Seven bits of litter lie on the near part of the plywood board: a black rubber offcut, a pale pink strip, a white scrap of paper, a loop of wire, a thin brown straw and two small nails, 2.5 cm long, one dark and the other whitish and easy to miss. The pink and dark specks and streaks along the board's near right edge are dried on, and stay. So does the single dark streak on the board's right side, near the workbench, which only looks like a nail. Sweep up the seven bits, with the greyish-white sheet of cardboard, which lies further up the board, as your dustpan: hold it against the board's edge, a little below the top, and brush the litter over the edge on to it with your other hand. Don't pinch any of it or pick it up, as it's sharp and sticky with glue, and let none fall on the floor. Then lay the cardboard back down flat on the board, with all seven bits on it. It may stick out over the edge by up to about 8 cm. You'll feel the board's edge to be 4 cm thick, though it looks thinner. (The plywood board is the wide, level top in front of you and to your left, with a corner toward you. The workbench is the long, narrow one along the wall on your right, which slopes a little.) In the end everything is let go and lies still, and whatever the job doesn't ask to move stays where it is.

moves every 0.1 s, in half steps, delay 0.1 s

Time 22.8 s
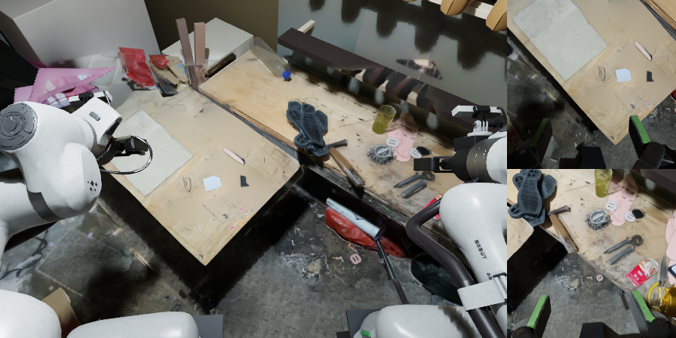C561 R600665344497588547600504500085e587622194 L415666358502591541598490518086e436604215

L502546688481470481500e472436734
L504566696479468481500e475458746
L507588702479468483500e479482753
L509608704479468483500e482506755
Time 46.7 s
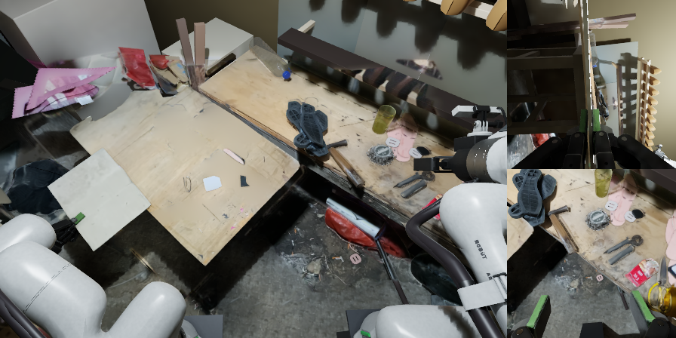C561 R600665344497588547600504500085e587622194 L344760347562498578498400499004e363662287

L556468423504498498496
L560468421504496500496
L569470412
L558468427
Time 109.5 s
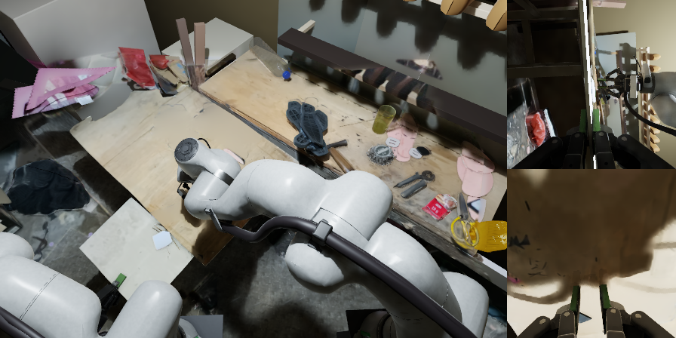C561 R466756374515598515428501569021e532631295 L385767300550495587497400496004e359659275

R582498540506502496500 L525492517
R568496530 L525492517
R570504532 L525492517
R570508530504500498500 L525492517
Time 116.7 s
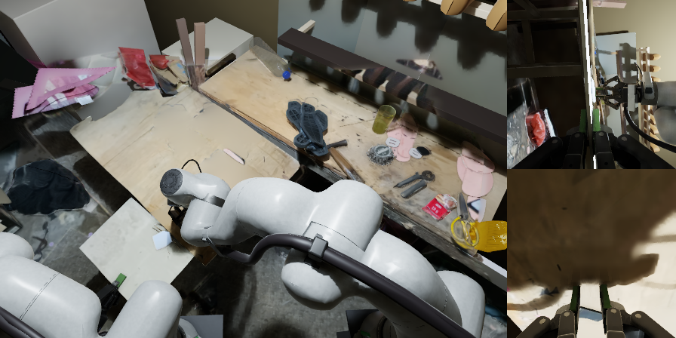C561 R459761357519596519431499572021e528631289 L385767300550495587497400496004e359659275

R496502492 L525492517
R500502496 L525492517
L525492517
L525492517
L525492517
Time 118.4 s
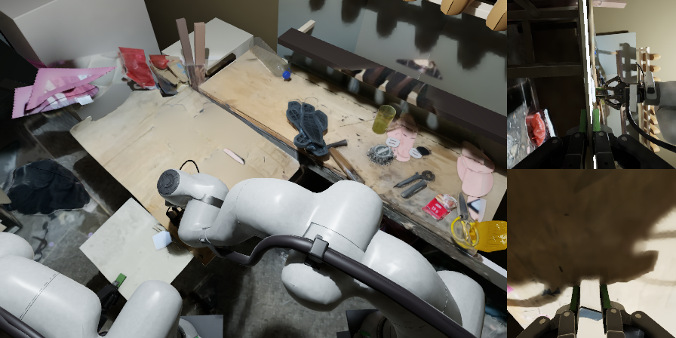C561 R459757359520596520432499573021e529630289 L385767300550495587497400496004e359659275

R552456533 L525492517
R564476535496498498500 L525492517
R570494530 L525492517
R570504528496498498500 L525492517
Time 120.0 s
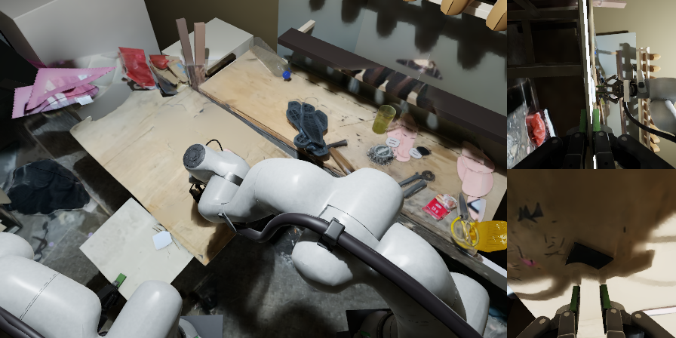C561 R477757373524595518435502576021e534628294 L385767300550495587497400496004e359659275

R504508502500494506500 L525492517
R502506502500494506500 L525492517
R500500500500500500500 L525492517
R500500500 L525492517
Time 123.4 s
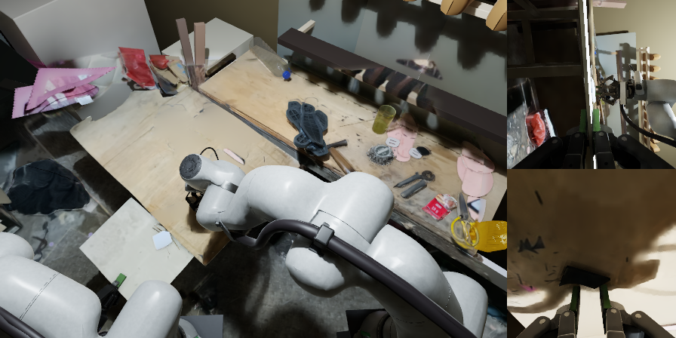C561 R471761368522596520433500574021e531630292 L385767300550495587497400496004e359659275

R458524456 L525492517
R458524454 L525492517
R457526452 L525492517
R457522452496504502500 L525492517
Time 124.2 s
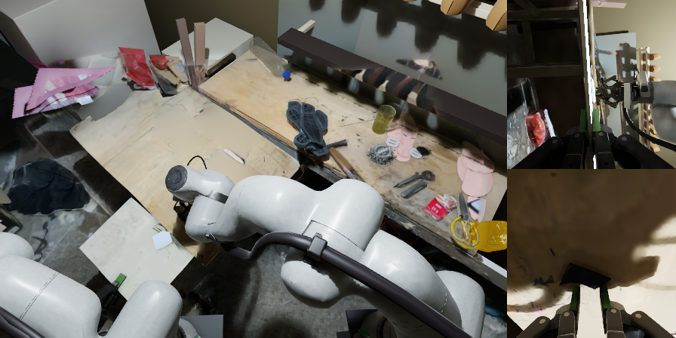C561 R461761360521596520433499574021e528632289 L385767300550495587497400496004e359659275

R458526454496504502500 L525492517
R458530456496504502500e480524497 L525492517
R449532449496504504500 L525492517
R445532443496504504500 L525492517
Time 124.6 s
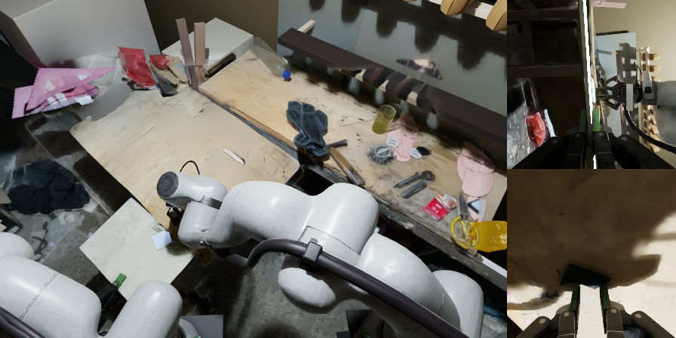C561 R457761356521595521432499574021e526633288 L385767300550495587497400496004e359659275

R449528445496504504500 L525492517
R445532443496504504500e477528491 L525492517
R443534439496504504500 L525492517
R447532443496504504500e477530491 L525492517
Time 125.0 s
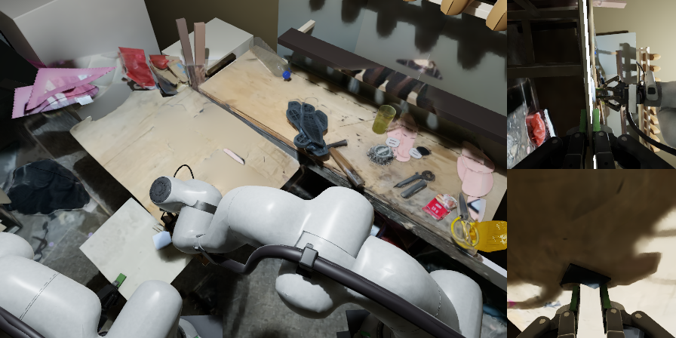C561 R454761354521595521432499573021e525634286 L385767300550495587497400496004e359659275

R449532445496504504500 L525492517
R451536447494504504500e478530495 L525492517
R449538445494504504500 L525492517
R457542450494506504500e478532499 L525492517
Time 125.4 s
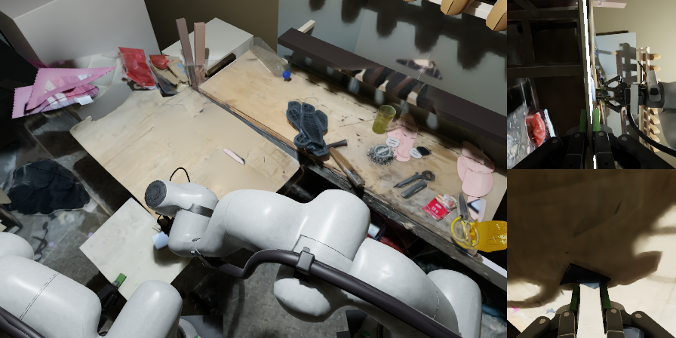C561 R452761351521595521432499573021e524635285 L385767300550495587497400496004e359659275

R455542450494506504500 L525492517
R459544452494504504500 L525492517
R470544460494504504500e484528501 L525492517
R472540461494504504500 L525492517
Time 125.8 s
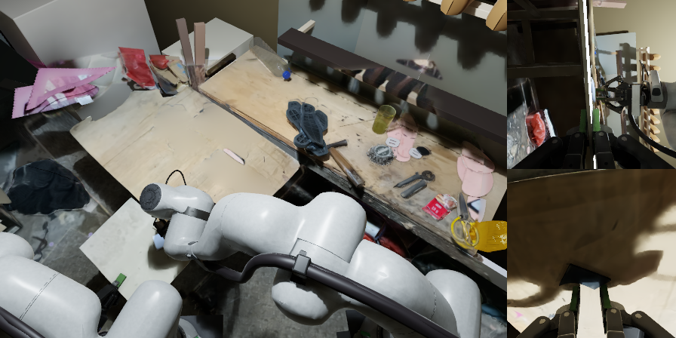C561 R449761350522595521432499574021e523636285 L385767300550495587497400496004e359659275

R472544461494504504500e486526505 L525492517
R472546463494504504500 L525492517
R500500500500500500500 L525492517
R500500500 L525492517
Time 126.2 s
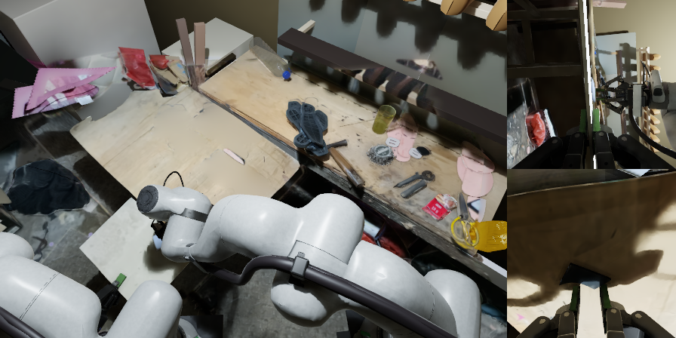C561 R448761348522595521432499574021e522636284 L385767300550495587497400496004e359659275

L525492517
L525492517
L525492517
L525492517
L525492517
L525492517
L525492517
L525492517
L525492517
L525492517
R500502494498502502500 L525492517
R499508486496504502500 L525492517
R495512480494504504500 L525492517
R491516474492504504500 L525492517
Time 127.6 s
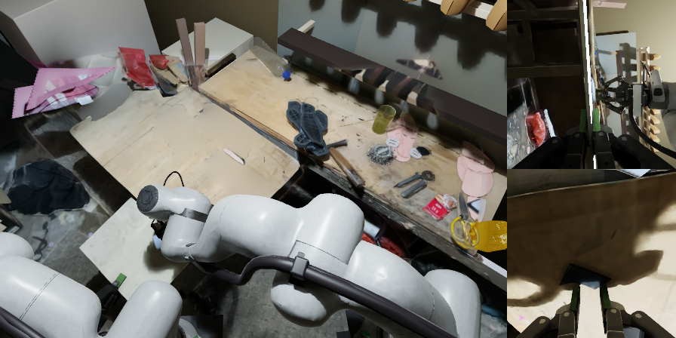C561 R448761348521596520433499574021e522636284 L385767300550495587497400496004e359659275

R480516467492504506500 L525492517
R472518461490502509500 L525492517
R466518456490500509500 L525492517
R461520454491500511500 L525492517
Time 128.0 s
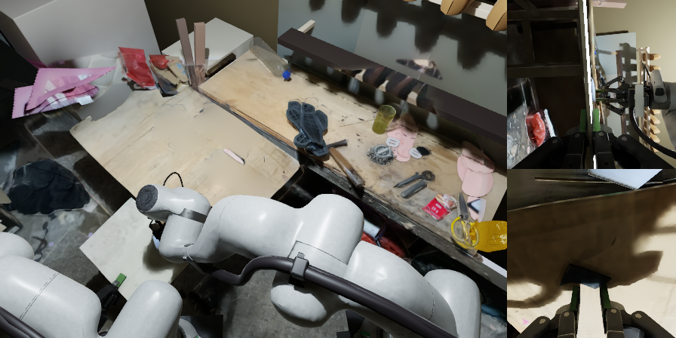C561 R445761345520596518434500575021e522636284 L385767300550495587497400496004e359659275

R462524458491500511500 L525492517
R460522458491500511500 L525492517
R460526460491500511500 L525492517
R458530460491500513500 L525492517
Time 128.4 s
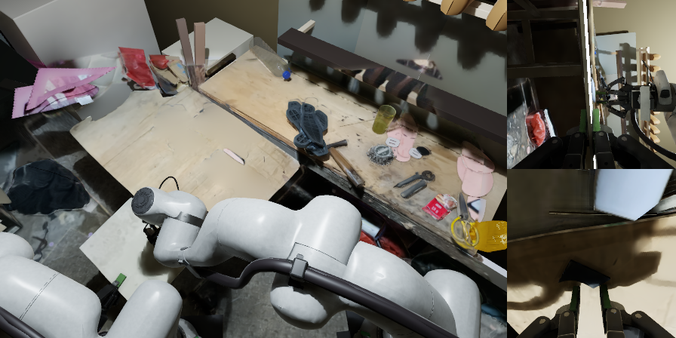C561 R441761340517597515434500575021e522637284 L385767300550495587497400496004e359659275

R456524460489500513500 L525492517
R456528458489500513500 L525492517
R456532460489500513500 L525492517
R456534462489498513500 L525492517
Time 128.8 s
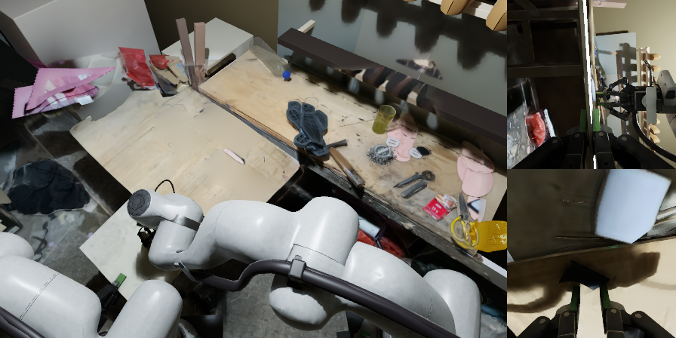C561 R437762336514598512434500575021e521637283 L385767300550495587497400496004e359659275

R456532460489498513500 L525492517
R452534457489498515500e493524510 L525492517
R445532451487498517500 L525492517
R437528445487498519500e493524512 L525492517
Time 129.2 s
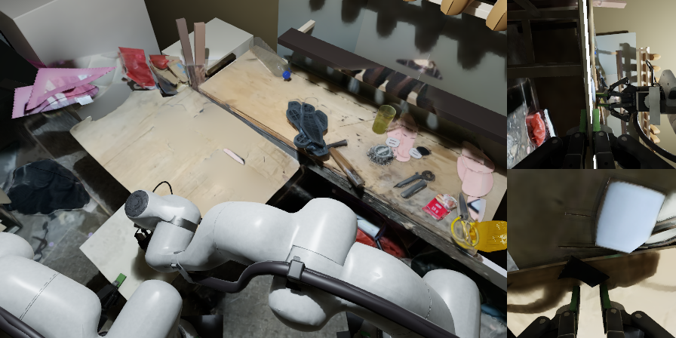C561 R434762334513599510435501576021e520638283 L385767300550495587497400496004e359659275

R431532440485496519500 L525492517
R443532451487496515500 L525492517
R450528459487498515500e493524514 L525492517
R444528455487498517500 L525492517
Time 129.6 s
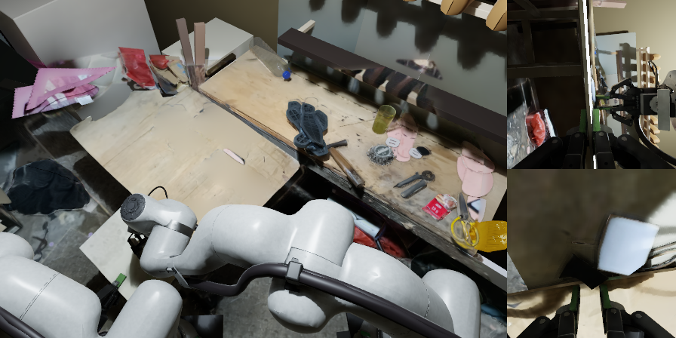C561 R430762330509599507435501576021e520639282 L385767300550495587497400496004e359659275

R448494459489496515500e501506512 L525492517
R450458461491496515500 L525492517
R457440480491494515507e521476513 L525492517
R472424503493494512507e529466518 L525492517
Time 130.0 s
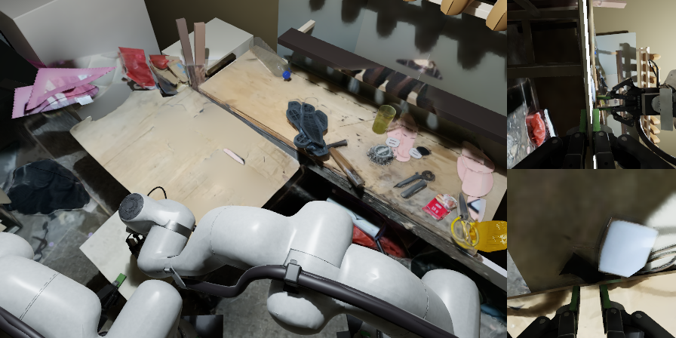C561 R426759327507600505435501576023e520638283 L385767300550495587497400496004e359659275

R514438545496494506506 L525492517
R546456576500494500500 L525492517
R561472587502492498500 L525492517
R551488561502492498500 L525492517
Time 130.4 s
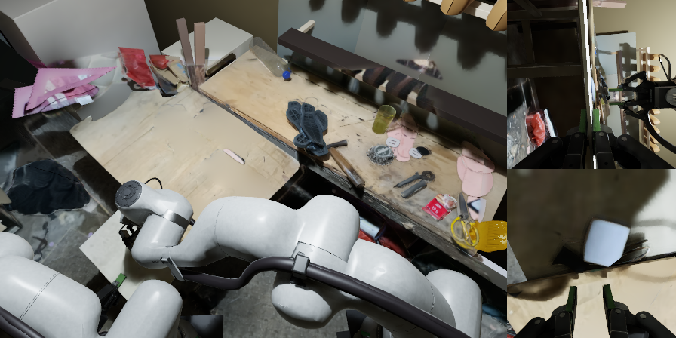C561 R428752336505600505435500576029e522636285 L385767300550495587497400496004e359659275

R553492557502492496500 L525492517
R555490557504490496500 L525492517
R562490569504490496500 L525492517
R555494557504492496500 L525492517
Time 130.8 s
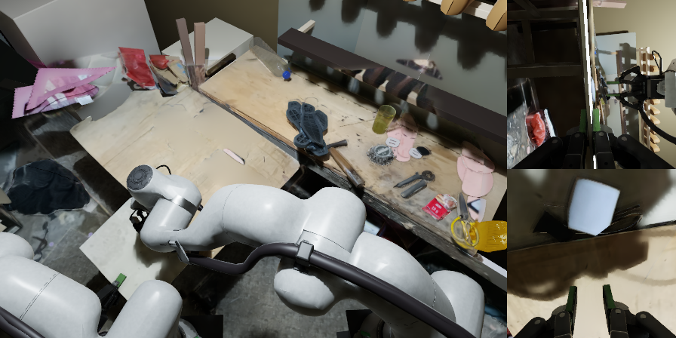C561 R433753345506600506434500575029e524636289 L385767300550495587497400496004e359659275

R557494561504492496500 L525492517
R560492565506490496500 L525492517
R564490573506490494500 L525492517
R553494557506492496500 L525492517
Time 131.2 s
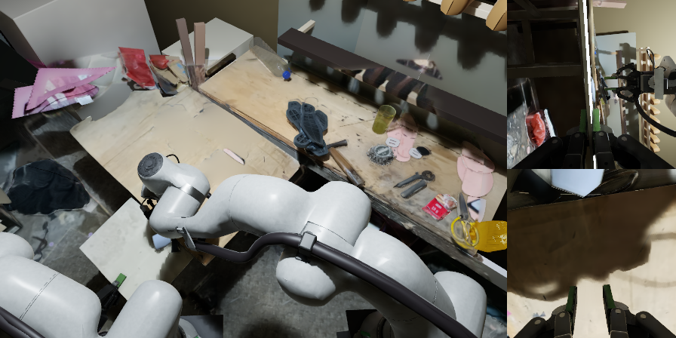C561 R441753357508599508433500574029e527636292 L385767300550495587497400496004e359659275

R555494561504492496500 L525492517
R556494565506490496500 L525492517
R560494575506490494500 L525492517
R549498559506492496500 L525492517
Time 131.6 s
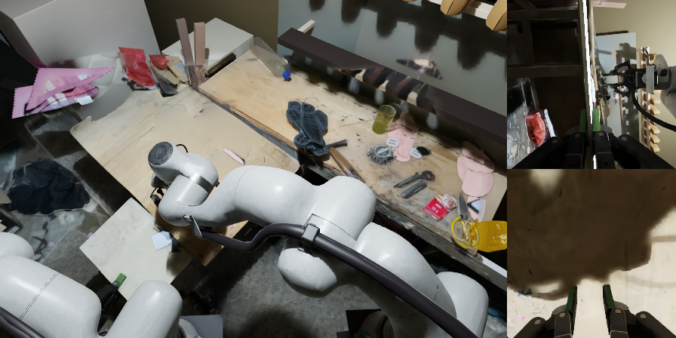C561 R447752365510599509432500573029e528636295 L385767300550495587497400496004e359659275

R549496563504492496500 L525492517
R548494568506492496500 L525492517
R552492579506490496500 L525492517
R542494566506492496500 L525492517
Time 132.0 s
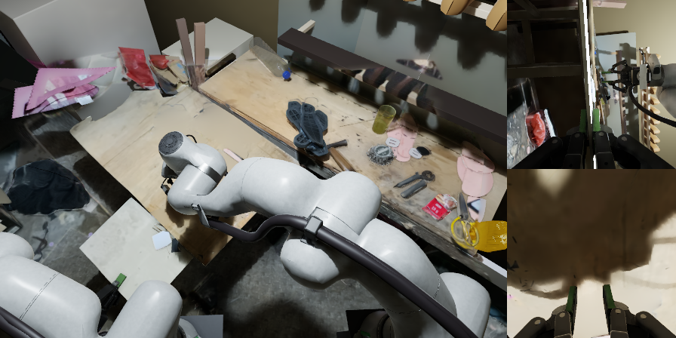C561 R454752374512599511431500572029e530636298 L385767300550495587497400496004e359659275

R540496570504492496500 L525492517
R542496576506490496500 L525492517
R547498586506490496500 L525492517
R538500570506492496500 L525492517
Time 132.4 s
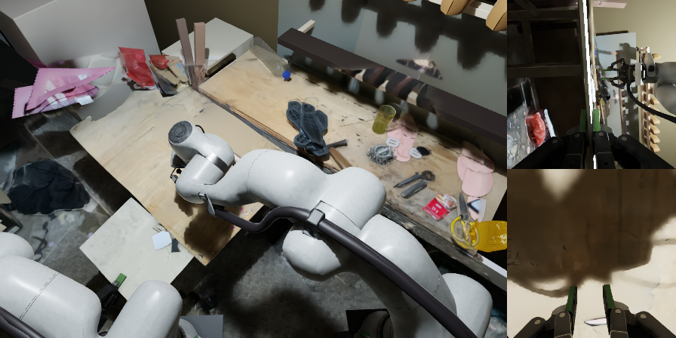C561 R461751386513598513430500571029e532638301 L385767300550495587497400496004e359659275

R538500572504492496500 L525492517
R540498576506492496500 L525492517
R547496586506490494500 L525492517
R538500570504492496500 L525492517
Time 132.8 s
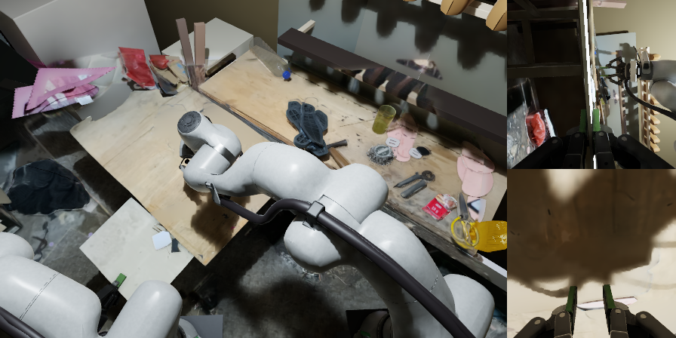C561 R467751394515598515429500570029e533639304 L385767300550495587497400496004e359659275

R540498574504492496500 L525492517
R538498572506492496500 L525492517
R538498574506492494500 L525492517
R536500568504492494500 L525492517
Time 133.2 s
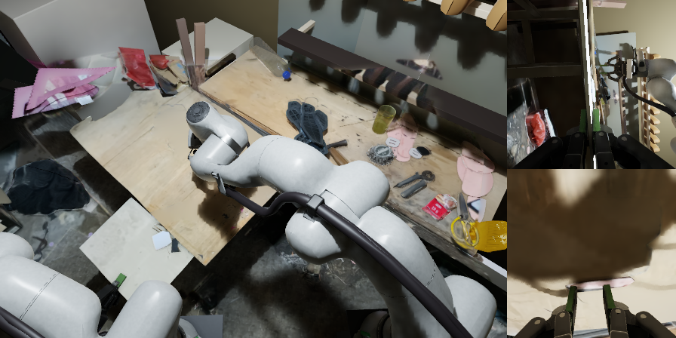C561 R472750403516597517428500569029e535642307 L385767300550495587497400496004e359659275

R527504553504494496500 L525492517
R523504547504494496500 L525492517
R520502541504494496500 L525492517
R518500539504494496500 L525492517
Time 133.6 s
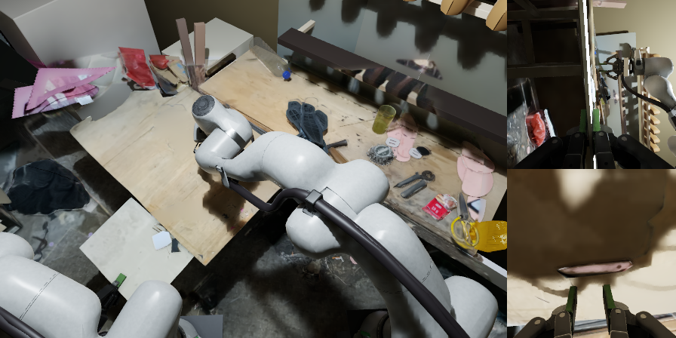C561 R476751409517597518427500569029e535645310 L385767300550495587497400496004e359659275

R518500537502494498500 L525492517
R518500535502494498500 L525492517
R518500533502494498500 L525492517
R518502531502494498500 L525492517
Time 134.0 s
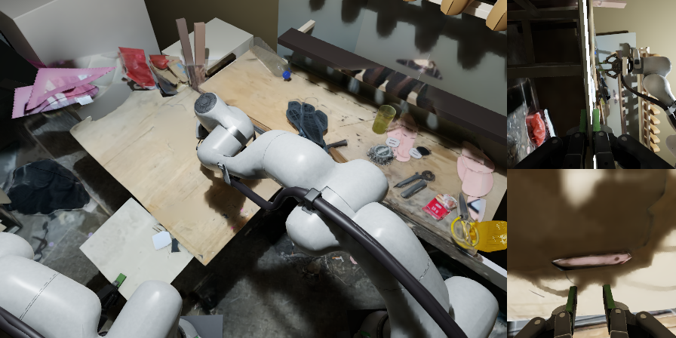C561 R478751413518597519427500568029e536647311 L385767300550495587497400496004e359659275

R518502531502494498500 L525492517
R515502525502494498500 L525492517
R513504521 L525492517
R511506517 L525492517
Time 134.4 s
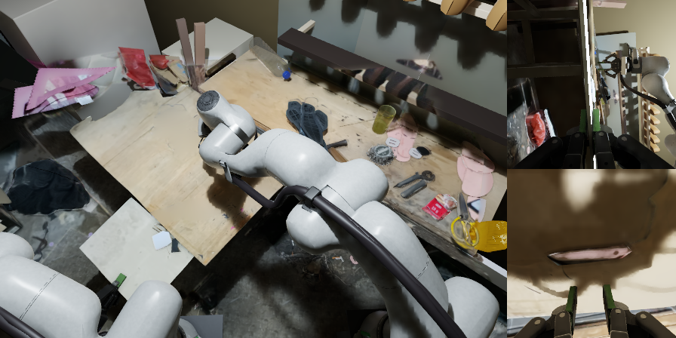C561 R479752415518597519426500568029e536648312 L385767300550495587497400496004e359659275

R509506518 L525492517
R500500500500500500500 L525492517
R500500500 L525492517
L525492517
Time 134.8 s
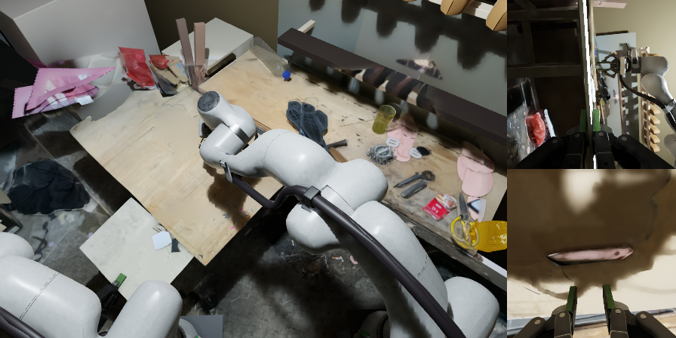C561 R479752414518596519426500567029e536648312 L385767300550495587497400496004e359659275

L525492517
L525492517
L525492517
L525492517
L525492517
L525492517
L525492517
L525492517
L525492517
L525492517
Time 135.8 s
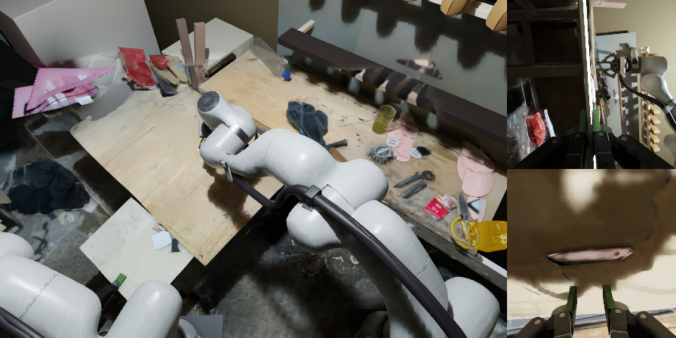C561 R479752415518596519426500568029e537648313 L385767300550495587497400496004e359659275

L525492517
L525492517
R506514506 L525492517
R513532513502498498500 L525492517
R517544517 L525492517
R515556519 L525492517
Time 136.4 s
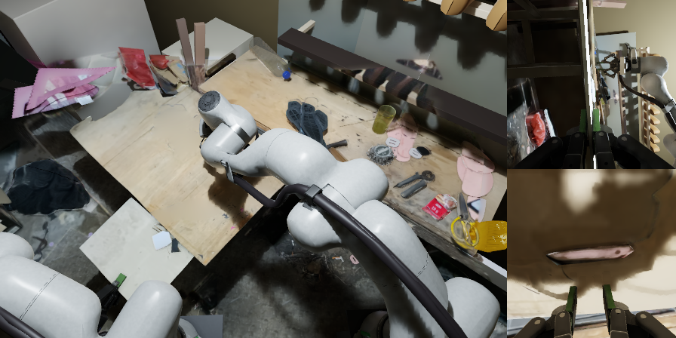C561 R481755415519596519427501568029e537650313 L385767300550495587497400496004e359659275

R507554520 L525492517
R499548518 L525492517
R491538515504496502500 L525492517
R486532509504496502500 L525492517
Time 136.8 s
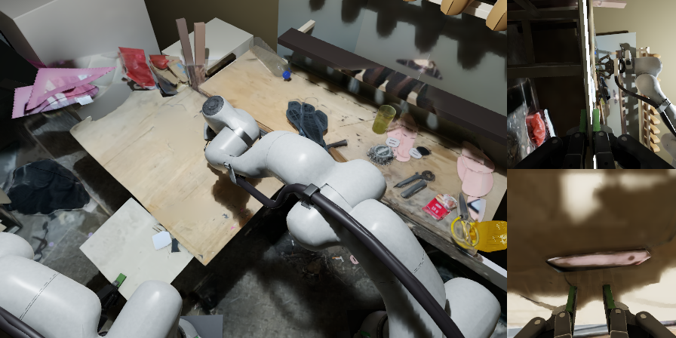C561 R483760416520596518427502568029e537652314 L385767300550495587497400496004e359659275

R484524503 L525492517
R480520497 L525492517
R480516493504500502500 L525492517
R477516489 L525492517
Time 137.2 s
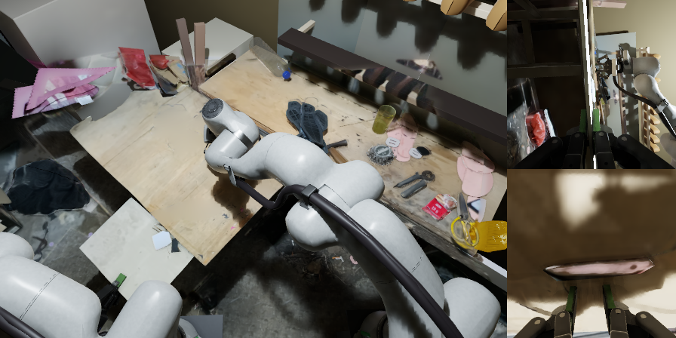C561 R482762415520596518426502568029e536653314 L385767300550495587497400496004e359659275

R475518479 L525492517
R473520473 L525492517
R472522465 L525492517
R472524459 L525492517
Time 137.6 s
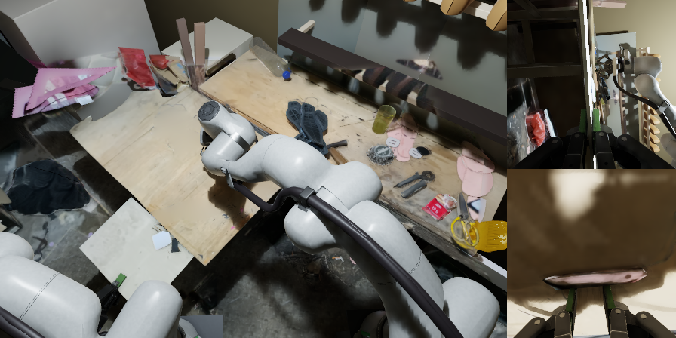C561 R478762412520596519427501568029e535653313 L385767300550495587497400496004e359659275

R472524455 L525492517
R473526451 L525492517
R473528449 L525492517
R473528445 L525492517
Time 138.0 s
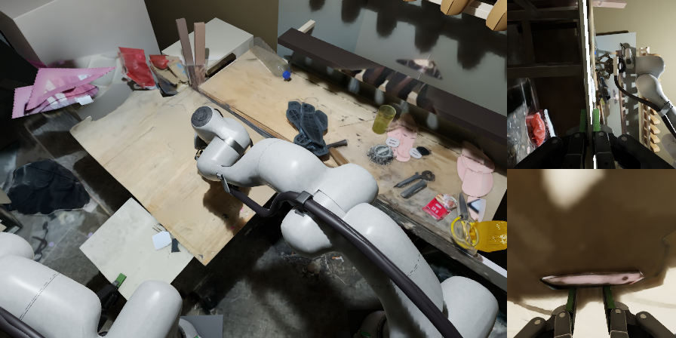C561 R474762409520596520427501568029e533653311 L385767300550495587497400496004e359659275

R471526443 L525492517
R471528441 L525492517
R471530441 L525492517
R473530441 L525492517
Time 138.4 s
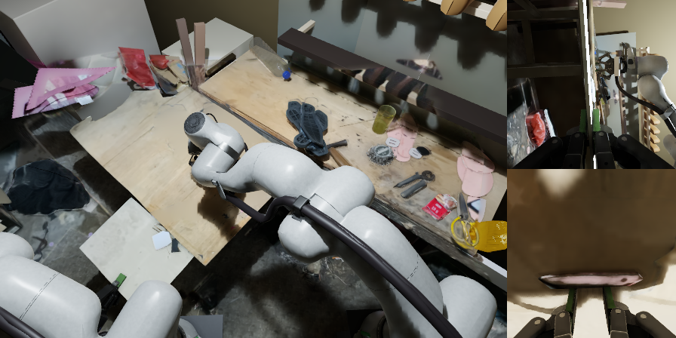C561 R469762404520596521427501568029e531652309 L385767300550495587497400496004e359659275

R473528441 L525492517
R471526439 L525492517
R471522437 L525492517
R469516436 L525492517
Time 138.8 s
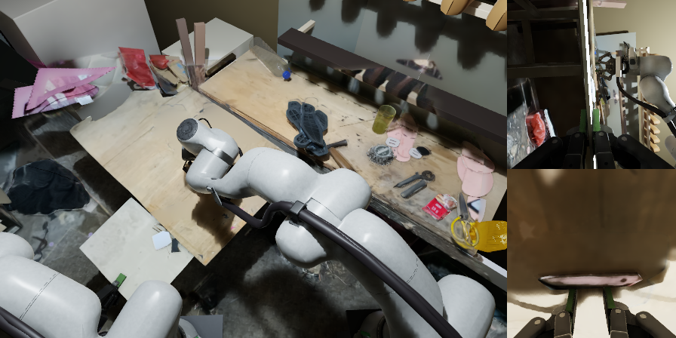C561 R465762400520596521426500568029e529651307 L385767300550495587497400496004e359659275

R464520430e482484471 L525492517
R460522422 L525492517
R464518428 L525492517
R475522437 L525492517
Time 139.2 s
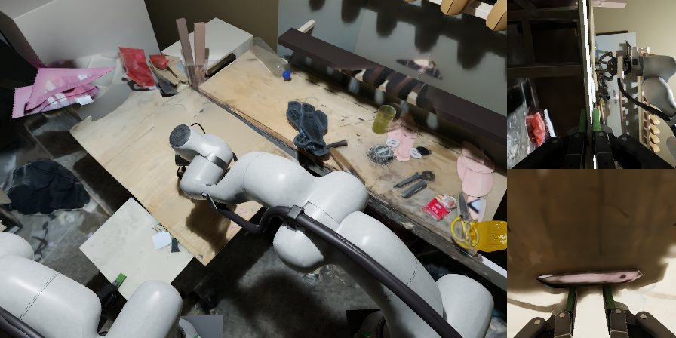C561 R458762393519596522426500567029e528651305 L385767300550495587497400496004e359659275

R479524443 L525492517
R481520443 L525492517
R479522441 L525492517
R477526441 L525492517
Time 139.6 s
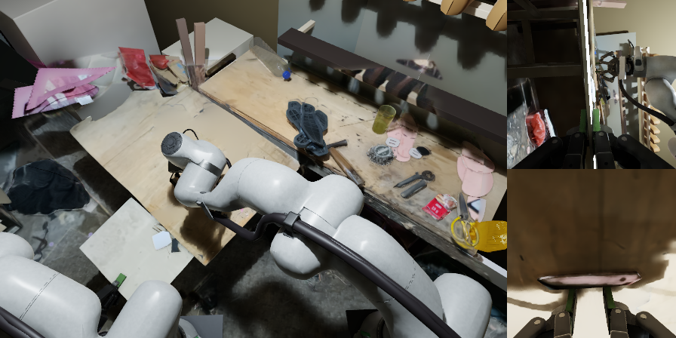C561 R454762388519596522426499567029e526651303 L385767300550495587497400496004e359659275

R475520437e485494475 L525492517
R468522432 L525492517
R468524432 L525492517
R471528439 L525492517
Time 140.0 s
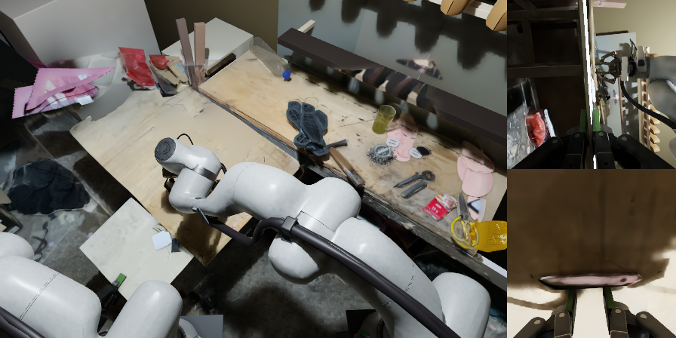C561 R450762382519596522426499567029e524651301 L385767300550495587497400496004e359659275

R477530449 L525492517
R482534457 L525492517
R484536461 L525492517
R488538469 L525492517
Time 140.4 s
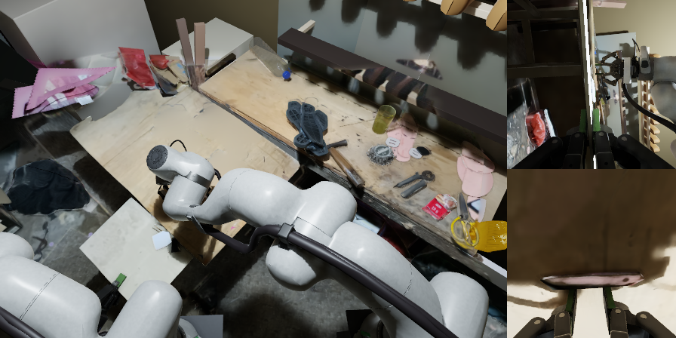C561 R447762378519596522426500567029e523651298 L385767300550495587497400496004e359659275

R488540469 L525492517
R486540469 L525492517
R484540467 L525492517
R480540465 L525492517
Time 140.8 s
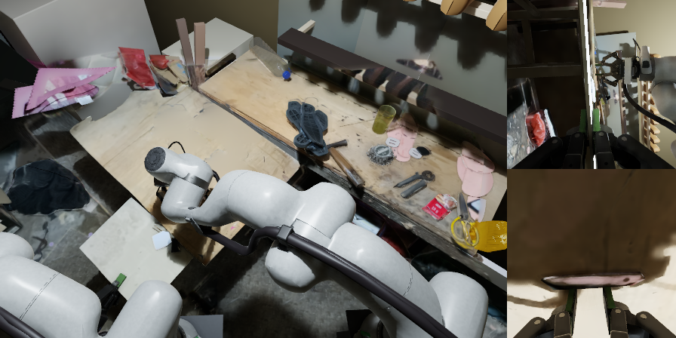C561 R446762377519596522426500567029e522651298 L385767300550495587497400496004e359659275

R480540465 L525492517
R484540469 L525492517
R487538473e487522491 L525492517
R487538473 L525492517
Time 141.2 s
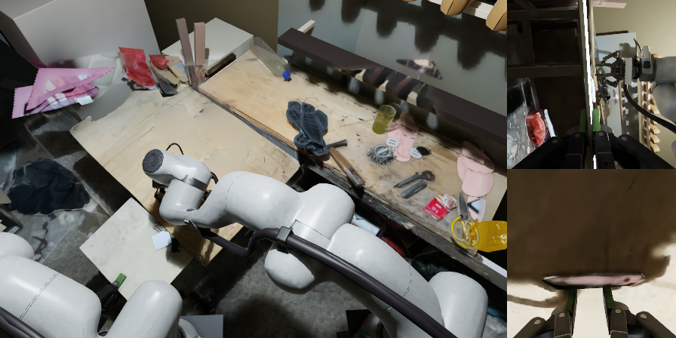C561 R444762375519596521426500567029e522651297 L385767300550495587497400496004e359659275

R489540477 L525492517
R500500500500500500500 L525492517
R500500500 L525492517
L525492517
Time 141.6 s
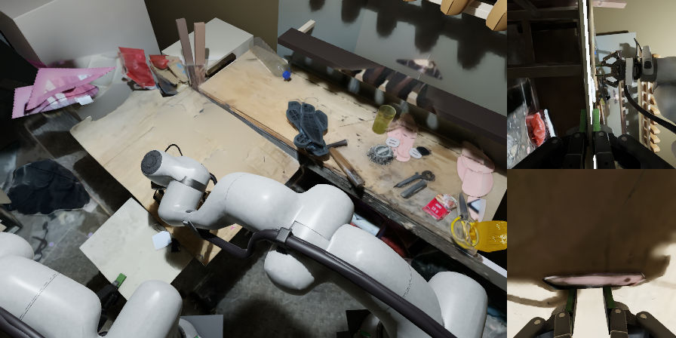C561 R444762374519596521426500567029e522651297 L385767300550495587497400496004e359659275

L525492517
L525492517
L525492517
L525492517
L525492517
L525492517
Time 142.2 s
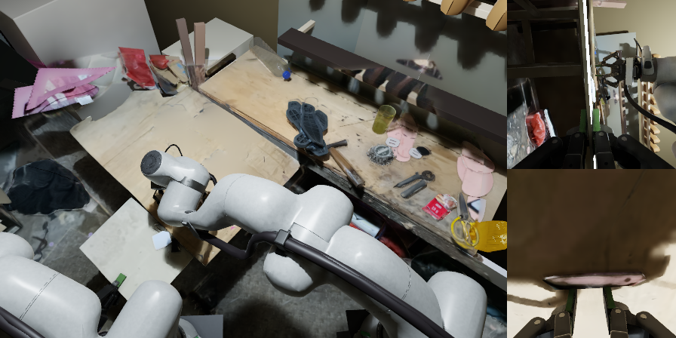C561 R444762374519596521427500568029e521651296 L385767300550495587497400496004e359659275

L525492517
L525492517
L525492517
R498504496 L525492517
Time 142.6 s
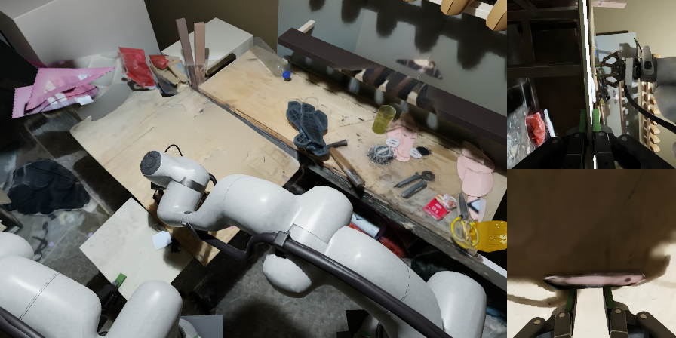C561 R444762374519596521426500568029e521651296 L385767300550495587497400496004e359659275

R494508492498498502500 L525492517
R485510483 L525492517
R477510475 L525492517
R468510466 L525492517
